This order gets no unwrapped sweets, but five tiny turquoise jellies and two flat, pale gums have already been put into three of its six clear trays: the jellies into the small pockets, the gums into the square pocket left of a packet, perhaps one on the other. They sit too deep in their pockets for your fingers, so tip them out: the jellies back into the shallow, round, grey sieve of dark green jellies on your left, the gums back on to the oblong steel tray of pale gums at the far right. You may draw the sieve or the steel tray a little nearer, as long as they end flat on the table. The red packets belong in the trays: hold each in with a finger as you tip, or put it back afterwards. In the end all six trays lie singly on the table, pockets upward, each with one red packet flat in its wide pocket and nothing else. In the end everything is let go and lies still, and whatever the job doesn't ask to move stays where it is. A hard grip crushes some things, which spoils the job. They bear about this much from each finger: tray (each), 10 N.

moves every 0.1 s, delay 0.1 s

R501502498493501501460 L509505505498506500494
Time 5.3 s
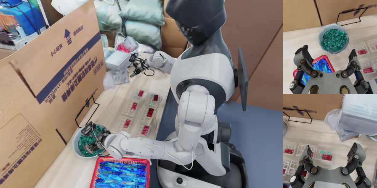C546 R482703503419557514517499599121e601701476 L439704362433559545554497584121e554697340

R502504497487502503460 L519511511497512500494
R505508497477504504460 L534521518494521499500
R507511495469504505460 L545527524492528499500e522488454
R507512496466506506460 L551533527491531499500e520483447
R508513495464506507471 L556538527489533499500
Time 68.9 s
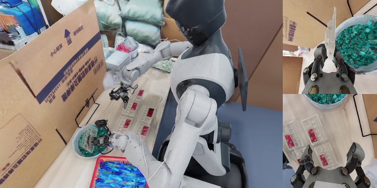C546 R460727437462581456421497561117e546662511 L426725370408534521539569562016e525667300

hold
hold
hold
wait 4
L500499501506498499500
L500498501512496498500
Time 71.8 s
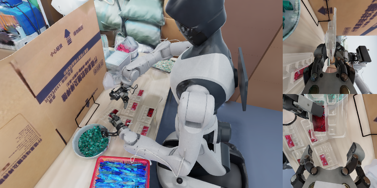C546 R460727437462581456421497561117e546662511 L452726420444507582500400509016e552694328

R500500500500500500495 L520499529504501498500
R500500500500500500495 L516498522
R500499500500500500495 L508498512
R500500500500500500495 L503498505
R500500500500500500495
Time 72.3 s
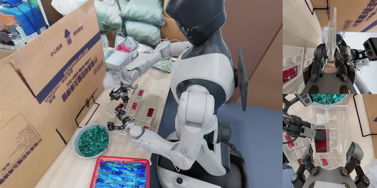C546 R460727437463581456421497561111e546662511 L460726431446504584498400504016e556696335

R500499500500500500495
R500500500500500500495
hold
hold
L500499500500500500519
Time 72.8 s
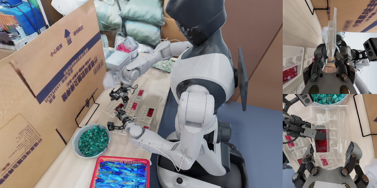C546 R460727437463581456421497561107e546662511 L460726431446505584498400504016e556696335

L500499500500500500519
L500500500500500500512
hold
hold
hold
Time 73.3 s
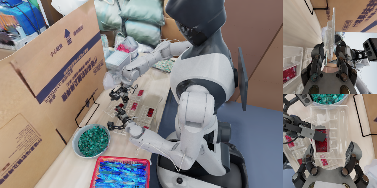C546 R460727437463581456421497561106e546662511 L460726431445504584498400504033e557696334

hold
L506500491
L512500482
L516496465
L518493454499498500500
R510502507500499500500 L499487446498494500500
R519504514500497500500 L482481445499491499500
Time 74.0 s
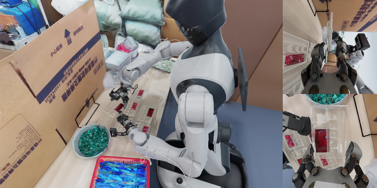C546 R461727437463581455421497561106e547662513 L465724416443505582497400504033e564693325

R534510526500494500500 L471476444499489500500e511492485
R544513534500492500500 L472477445498489500500e510493489
R552516541501492499500 L474479449499490500500
R554515543501492499500 L476480454499491500500
R556515543501491499500 L482486466499494500500
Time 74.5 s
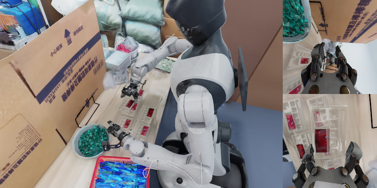C546 R477731449467581451414496551106e560660523 L453714391431507572495400505033e568689318

R556516544501491499500e552491522 L488489477499496501500
R556516544501492499500e551490517 L495495489
R556516544500492499500 L498497497
R556515543500492499500
R556515543501492498500
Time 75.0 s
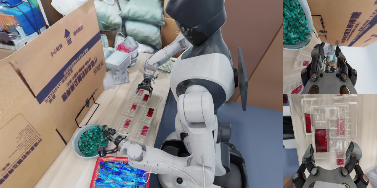C546 R505738468476581446406495534106e585654534 L448710381426508567494400506033e568687315

R546520535501493498500
R536524528501495499500
R522526516
R511526507
R503522500
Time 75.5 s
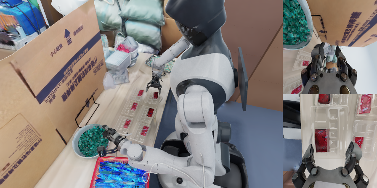C546 R525749484483581445403496524106e596649535 L448710381426508567494400506033e568687315

R502520498
R501511499
R501504499
R500501499500500500509
R500500499500500500509
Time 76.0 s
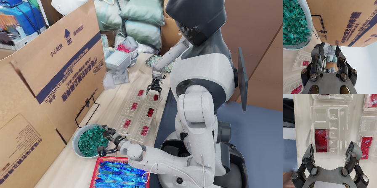C546 R526755484483581444403496524107e594652535 L448710381426508567494400506033e568687315

R501500499500500499507
hold
hold
hold
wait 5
R500491500 L500500500500500500540
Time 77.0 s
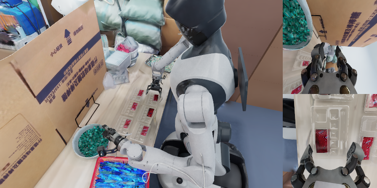C546 R526755483484582444403497524115e594652535 L448710381426508567494400506033e568687315

R499482500 L500500500500500500540
R499466505 L500500500500500500540
R500455508 L500500500500500500540
R502448517 L500500500500500500538
R504445524 L500500500500500500523
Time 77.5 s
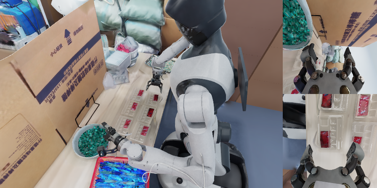C546 R527740484485581443403498523115e599645536 L448710381426508567494400506099e568687315

R504451528 L500500500500500500509
R503456527
R503469520
R501478514
R501490507
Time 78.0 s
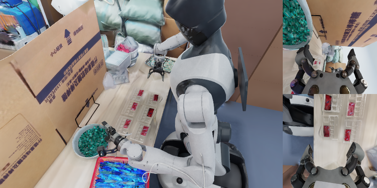C546 R529720494484581444403497523115e610635536 L448710381426508567494400506114e568687315

R499497504
hold
hold
hold
hold
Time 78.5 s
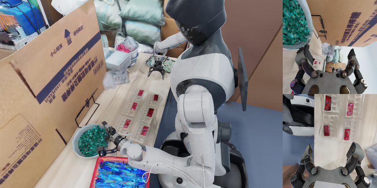C546 R529718495484581444403497524115e611634535 L448710381426508567494400506114e568687315

hold
hold
hold
hold
hold
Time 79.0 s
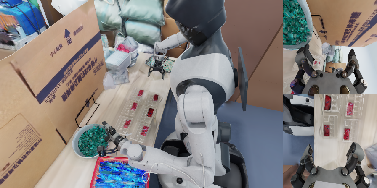C546 R529718495484581444403497524115e611634535 L448710381426508567494400506114e568687315

hold
hold
hold
hold
hold
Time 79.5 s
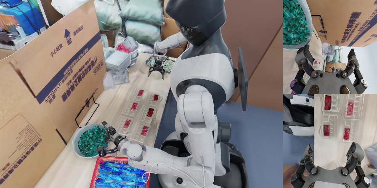C546 R529718496484581444403497524115e611634535 L448710381426508567494400506114e568687315

done
